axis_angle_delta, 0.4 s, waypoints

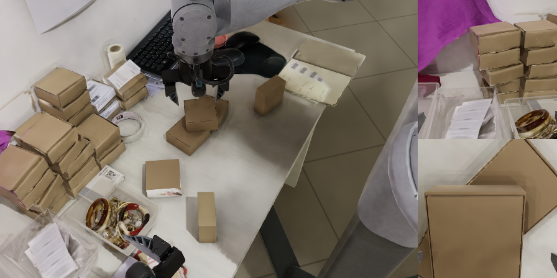R 448 -70 103, 5 -7 -100, 80 59 0, 82. L 348 348 187, 94 -17 -30, -17 -98 0, 83. Camera 107 471 762, 31 -54 -78, -87 -50 0

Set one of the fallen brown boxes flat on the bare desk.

right position: 0.2 -2.1 0.3; rotation: 0.82 0.56 0.07 4.9; gripper: 8.3
left position: 0.0 0.0 0.0; rotation: 0.49 -0.41 0.77 0.1
